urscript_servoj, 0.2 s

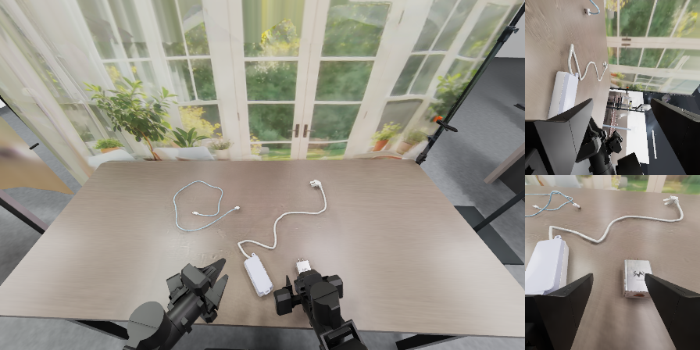R joints 21 85 16 38 5 3, 328 -110 44, 82 23 -52, 27 -96 0, 64. L joints -10 64 7 50 24 -92, 295 98 150, 82 -56 -12, 14 0 99, 72. Camera 92 -4 693, 72 2 -70, 4 -100 1
servoj([0.3645, 1.4892, 0.2817, 0.6628, 0.0823, 0.0527]) # right
rq_move(64) # right
servoj([-0.1718, 1.1147, 0.1238, 0.8643, 0.4199, -1.5993]) # left
rq_move(40) # left

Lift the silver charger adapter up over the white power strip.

servoj([0.3400, 1.4843, 0.2787, 0.6517, 0.0749, 0.0507]) # right
rq_move(63) # right
rq_move(41) # left
